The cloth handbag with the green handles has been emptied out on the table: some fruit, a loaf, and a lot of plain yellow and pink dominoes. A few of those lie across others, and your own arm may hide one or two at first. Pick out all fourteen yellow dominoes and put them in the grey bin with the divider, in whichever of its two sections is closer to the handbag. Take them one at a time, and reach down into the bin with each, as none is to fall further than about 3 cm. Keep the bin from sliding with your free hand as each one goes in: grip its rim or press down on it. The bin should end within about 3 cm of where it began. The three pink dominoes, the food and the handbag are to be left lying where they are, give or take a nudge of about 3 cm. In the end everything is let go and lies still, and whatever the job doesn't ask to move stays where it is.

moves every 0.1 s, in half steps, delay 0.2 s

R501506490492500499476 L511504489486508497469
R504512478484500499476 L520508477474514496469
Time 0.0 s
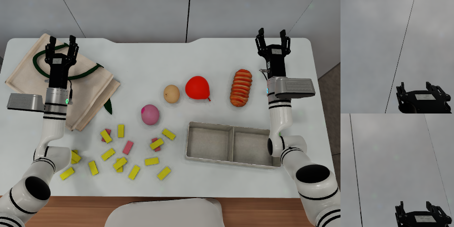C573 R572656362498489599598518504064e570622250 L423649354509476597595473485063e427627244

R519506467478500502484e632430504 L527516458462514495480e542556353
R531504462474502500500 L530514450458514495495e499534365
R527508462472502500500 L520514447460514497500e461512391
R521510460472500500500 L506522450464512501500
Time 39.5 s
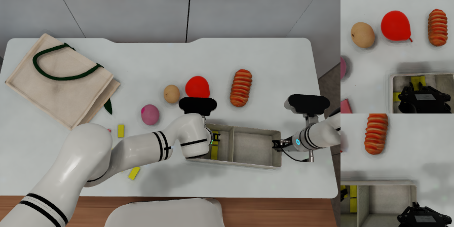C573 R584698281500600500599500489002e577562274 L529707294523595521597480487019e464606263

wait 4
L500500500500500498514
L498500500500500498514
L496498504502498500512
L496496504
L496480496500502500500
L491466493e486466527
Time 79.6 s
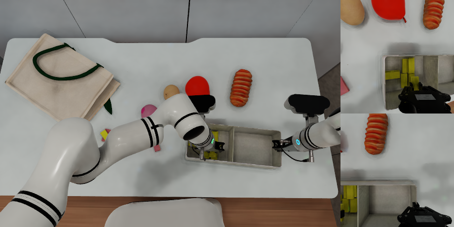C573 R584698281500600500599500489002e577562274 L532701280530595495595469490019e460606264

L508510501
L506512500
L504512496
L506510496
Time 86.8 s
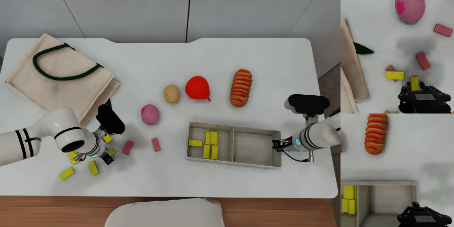C573 R584698281500600500599500489002e577562274 L444711279500600500563500422020e404599260

L500500500500500500482
L504482500500498500482
L508466503500496500482
L531448511502492496490
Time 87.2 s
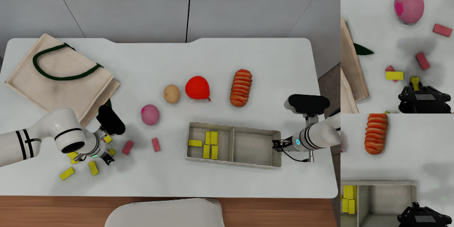C573 R584698281500600500599500489002e577562274 L445710279500600499563500422019e404599260

L551440514502488496490
L573436518502488494490
L585436519504488494490e540496527
L585444515504488494490e544502526
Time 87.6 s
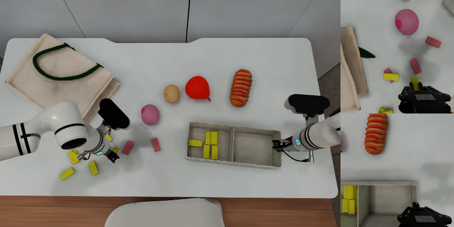C573 R584698281500600500599500489002e577562274 L452700280502600500569498428019e405596263

L575456510502488496490
L569464510502488496490
L567468511502488494490
L565472511502486494490
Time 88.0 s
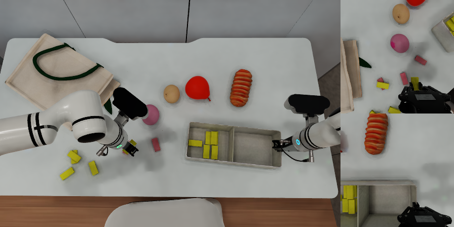C573 R584698281500600500599500489002e577562274 L468690283505600502576497436019e413595268

L567474511502486494490
L569480510502486494490
L571484510502486494490
L571488510502488496490e556516506
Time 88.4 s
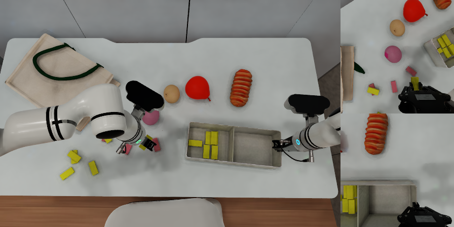C573 R584698281500600500599500489002e577562274 L483684285509599504584494446019e423595271

L571492510502488494490e558518503
L572502506502486494490
L572506508502486494490
L574510506502486494490
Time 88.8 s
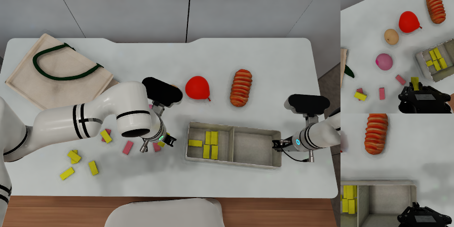C573 R584698281500600500599500489002e577562274 L494683287512599506589492454019e433597272

L572514506502486494490
L572520506504486494490
L572522508504486494490
L568528505502488494490
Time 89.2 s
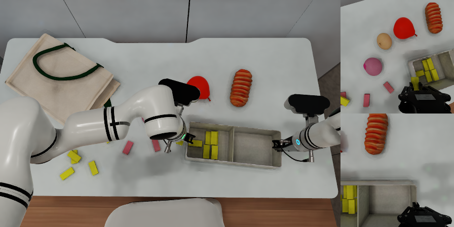C573 R584698281500600500599500489002e577562274 L508686289514599509593490465019e444599272

L564532507502486494490
L556536506502486494490
L548536504502488494490
L528522502500492496490
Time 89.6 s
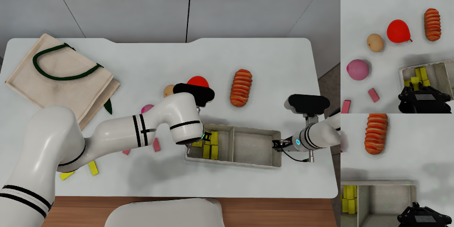C573 R584698281500600500599500489002e577562274 L521693291517598513596486476019e455602268

L520520502500492496490e520494496
L517524507502488496490e520492496
L514516505502492498490
L512514501502496498490
